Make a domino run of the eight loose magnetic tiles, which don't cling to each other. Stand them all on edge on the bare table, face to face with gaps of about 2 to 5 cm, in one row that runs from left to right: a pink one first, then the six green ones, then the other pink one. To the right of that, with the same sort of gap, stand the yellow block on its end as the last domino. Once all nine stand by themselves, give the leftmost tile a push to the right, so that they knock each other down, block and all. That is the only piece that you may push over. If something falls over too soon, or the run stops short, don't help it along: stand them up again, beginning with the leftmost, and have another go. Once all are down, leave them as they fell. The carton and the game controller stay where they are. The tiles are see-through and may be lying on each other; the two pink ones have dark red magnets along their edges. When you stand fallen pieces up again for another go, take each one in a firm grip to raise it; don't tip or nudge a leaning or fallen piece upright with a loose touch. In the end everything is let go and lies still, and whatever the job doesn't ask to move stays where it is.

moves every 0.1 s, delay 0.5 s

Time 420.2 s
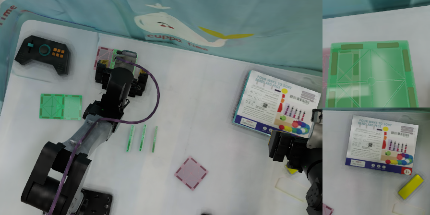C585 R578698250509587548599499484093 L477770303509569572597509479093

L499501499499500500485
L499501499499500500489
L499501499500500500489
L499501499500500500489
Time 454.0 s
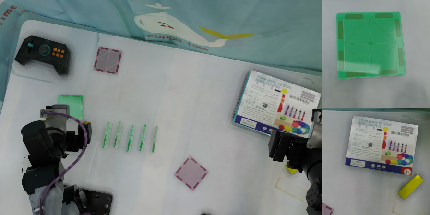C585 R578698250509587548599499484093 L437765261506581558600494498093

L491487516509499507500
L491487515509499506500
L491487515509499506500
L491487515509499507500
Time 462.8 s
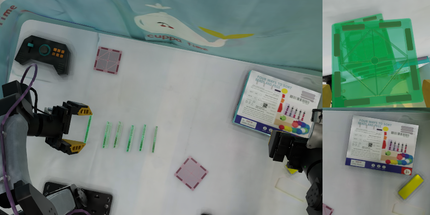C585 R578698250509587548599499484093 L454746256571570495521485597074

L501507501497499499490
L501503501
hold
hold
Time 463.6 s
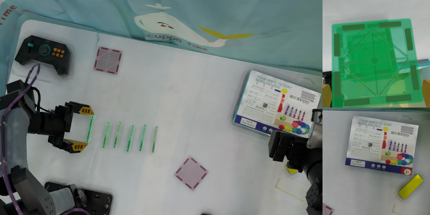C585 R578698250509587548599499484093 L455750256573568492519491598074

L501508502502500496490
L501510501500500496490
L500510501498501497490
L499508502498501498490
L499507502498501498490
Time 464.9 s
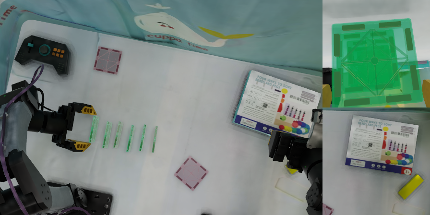C585 R578698250509587548599499484093 L456755256577563488517498599074

L500500500500500500490
L500500500500500500490
hold
hold
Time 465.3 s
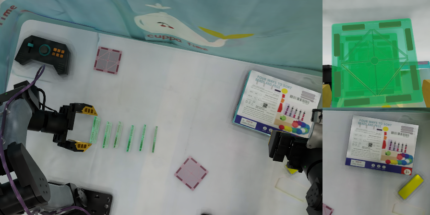C585 R578698250509587548599499484093 L456757256578561487517500599074

L499500499500501501520
L499500499500501501520
L499500499500500501514
hold
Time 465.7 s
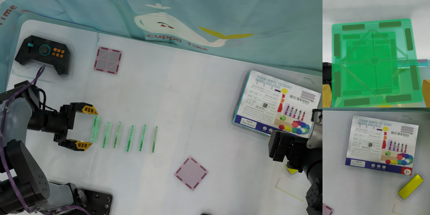C585 R578698250509587548599499484093 L457757257580559487516501599074

hold
hold
L493497500
L486493502
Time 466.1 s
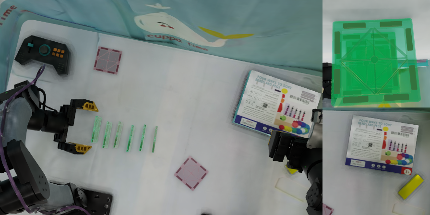C585 R578698250509587548599499484093 L457757257579559487516501599092

L480487503
L476482503
L480480500502507503500
L484480496503510504500
L488481495507515508500
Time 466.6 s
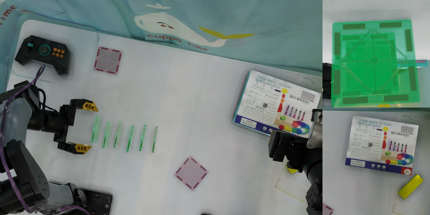C585 R578698250509587548599499484093 L456757257580559488514501599092

L489481497511517511500
L491482500515519513500
L493482503518520515500
L497484505518521515500
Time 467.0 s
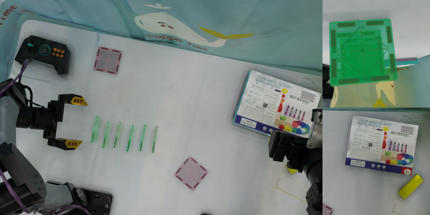C585 R578698250509587548599499484093 L449752261578562492513496599092

L498487507518521516500
L497489511520520517500
L497491515521520517500
L497493520523520518500
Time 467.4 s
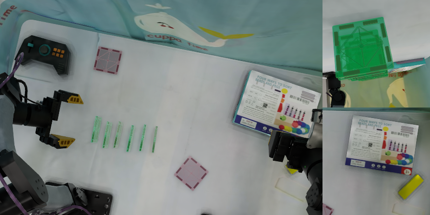C585 R578698250509587548599499484093 L447748262571570492526485596092

L497494524524520518500
L498495527525519519500
L498495530526519519500
L499495533527519519500
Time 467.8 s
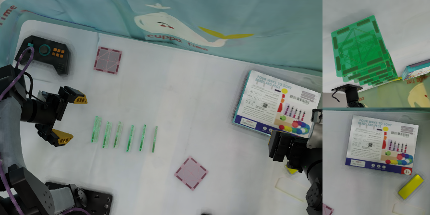C585 R578698250509587548599499484093 L449744263561579491543476587092

L499495534528519519500
L499495535528518519500
L500495536528518519500
L500497535528518519500
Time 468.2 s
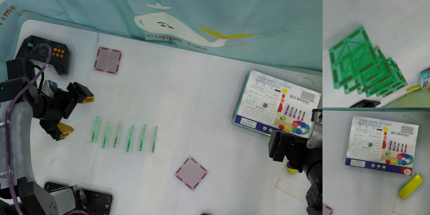C585 R578698250509587548599499484093 L452744267550587496561469573092

L501500535527518519500
L501500535528518519500
L501498537529518519500
L501497538530518518500
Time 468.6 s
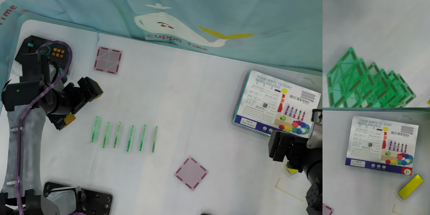C585 R578698250509587548599499484093 L455744274538592507576465555092

L501496540530518518500
L501496541531518518500
L501496541531517519500
L501495541532517519500
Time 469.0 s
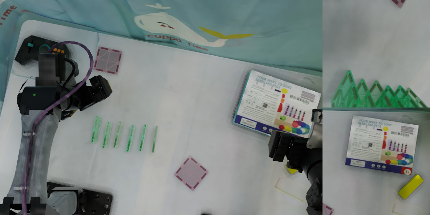C585 R578698250509587548599499484093 L458746278529594517588467535092

L501494542533517518500
L500494543534517518500
L500493543534517517500
L501494543532515516500
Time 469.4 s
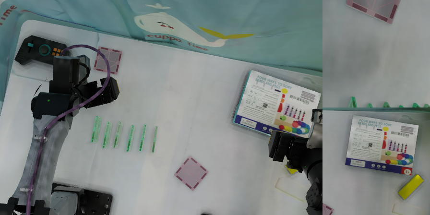C585 R578698250509587548599499484093 L460751283522593529595473514092

L502493543530513514500
L501489539525509511500
L500492535520506508500
L500495532516503506500
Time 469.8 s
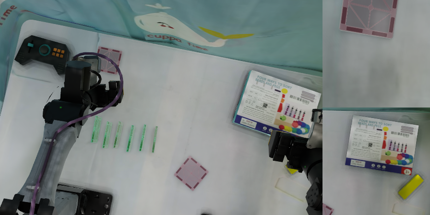C585 R578698250509587548599499484093 L461757287517589542599484494092

L500498528513502506500
L499499525511501505500
L499495523511500505500
L499495522511500505500
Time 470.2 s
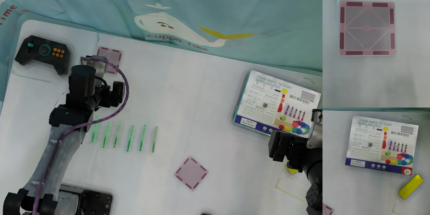C585 R578698250509587548599499484093 L462759292516583554598493482092

L499496522510500505500
L499498521510500505500
L499499521509500504500
L499495520510501504500
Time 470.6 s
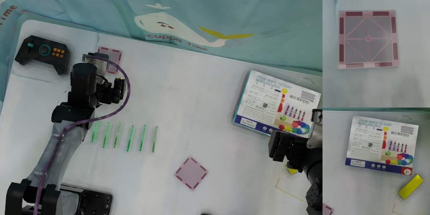C585 R578698250509587548599499484093 L462762294516582555598494480092

L499493519510501504500
L499491518510501504500
L499491517509500504500
L499491517509500504500
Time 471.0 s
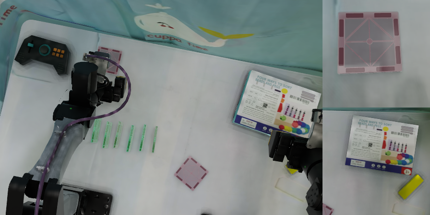C585 R578698250509587548599499484093 L462764296516582556598495481092

L498491517509500504500
L499491517509500504500
L499491517509500504500
L499491517509500504500
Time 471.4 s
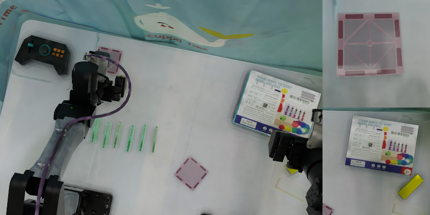C585 R578698250509587548599499484093 L463764296516581556598495480092

L499491517509500504500
L499491517509500504500
L499492515508500504500
L499492513507500503500
L499493510505500502500
L500494508504500501500
L500495507503501500500
L501495506503501500500
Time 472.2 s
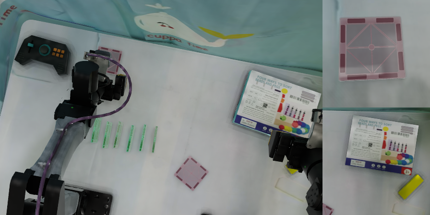C585 R578698250509587548599499484093 L462764298514580559598498480092

L501495506503500500500
L501495506503500500500
L501495506503500500500
L501495506503500500500
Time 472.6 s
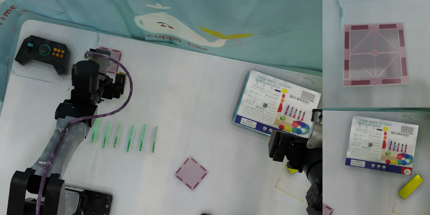C585 R578698250509587548599499484093 L462763299513579560598499480092

L501495506503500500500
L501495506503500500500
L500495506
L500496505
L500497503
L500497503
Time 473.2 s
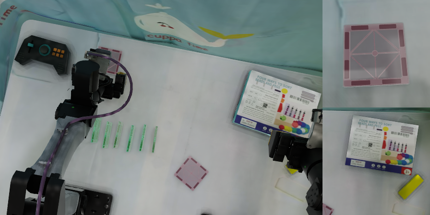C585 R578698250509587548599499484093 L462763299513579560598500480092

L500497503
L500500504
L501503505
L501503506
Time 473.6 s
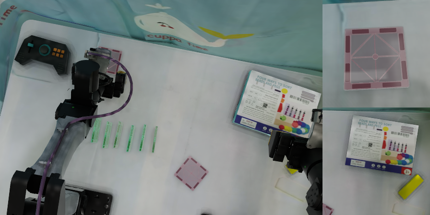C585 R578698250509587548599499484093 L462763300513578561598500480092

L501504506
L501503507
L501502507
L501502507
L501502507502500499500
L501502507
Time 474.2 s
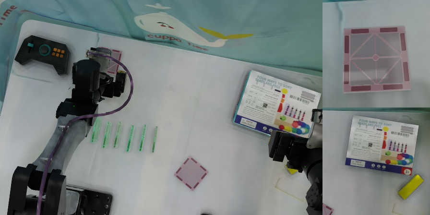C585 R578698250509587548599499484093 L462765300513578561598500480092

L501503507
L501503507
L501503506
L501503506
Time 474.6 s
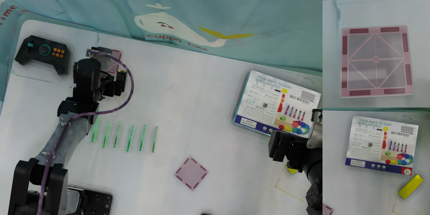C585 R578698250509587548599499484093 L462767301513578561598500480092

L501503507
L501503507
L501502506
L501501505
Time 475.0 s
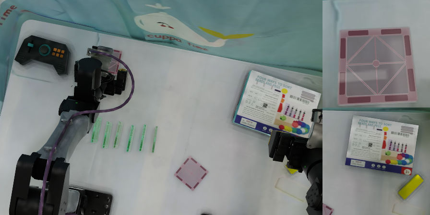C585 R578698250509587548599499484093 L463769302513578561598500480092

L500501505
L500503504
L500505503
L500506501
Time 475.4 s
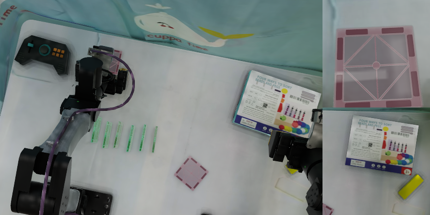C585 R578698250509587548599499484093 L463771303513578561598500480092

L499508499
L500500500500500500500
L500500500
hold
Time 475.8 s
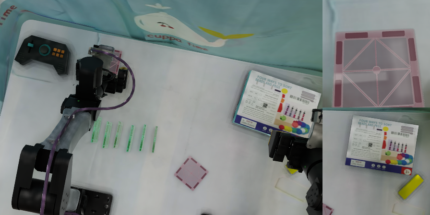C585 R578698250509587548599499484093 L463771305513577563598500480092

hold
L500500499500500500470
L500500499500500500470
L500500499500500500484
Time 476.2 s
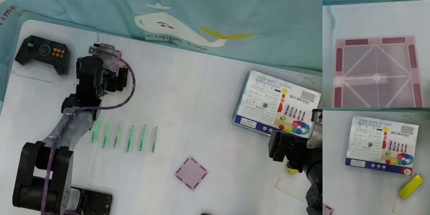C585 R578698250509587548599499484093 L463771306513576564598500480092

L500500499499500500489
L500500499500500500489
L500500499500500500489
L499493498
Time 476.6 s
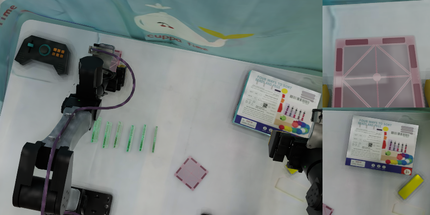C585 R578698250509587548599499484093 L463771306513576564598500480074

L499487498
L498481495
L497475493
L496470491498497498490
L495469490496495495490
L493471487491490492490
L492473485487486488490
L491474481484483485490
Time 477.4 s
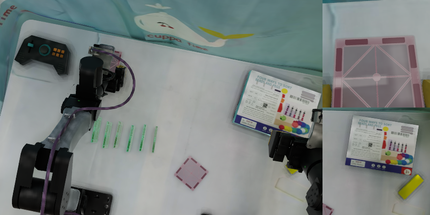C585 R578698250509587548599499484093 L463770304513576563598500480074

L489476477482481484490
L489478472481481482490
L491479469481481482490
L492479467481482481490
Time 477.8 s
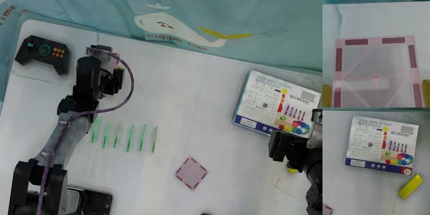C585 R578698250509587548599499484093 L463763301512580559599496484074

L492478466481482481490
L493477465481481481490
L493477464481481481490
L494477463481481481490
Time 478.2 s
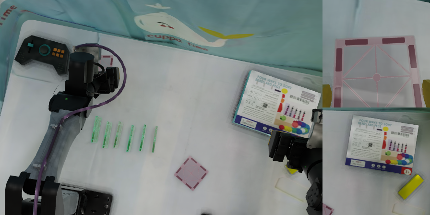C585 R578698250509587548599499484093 L459759296512587548599484503074

L494478462480481480490
L495478462480481480490
L496478461481482480490
L498478461481482480490
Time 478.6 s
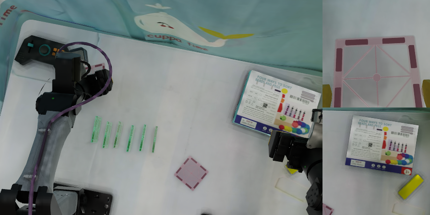C585 R578698250509587548599499484093 L455755290516591538595475521074

L499478461481482480490
L500478463481481480490
L501479464481481480490
L502480465480481480490
